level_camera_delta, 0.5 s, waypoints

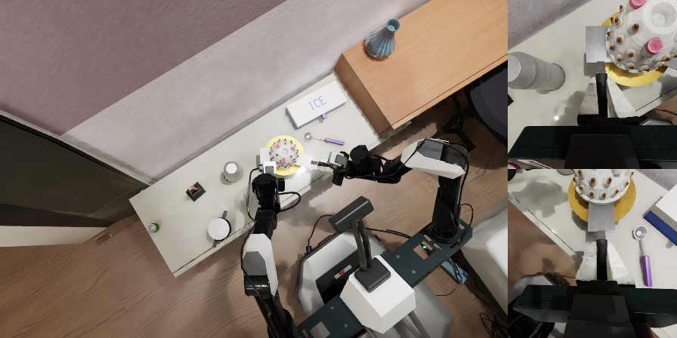R 241 1308 207, -74 64 23, 29 0 96, 16. L 46 1305 174, -3 76 65, 100 0 5, 16. Camera 1418, 0 99 15, 100 0 0

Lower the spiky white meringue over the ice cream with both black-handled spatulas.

R501509499500500499484 L497499500501500500484
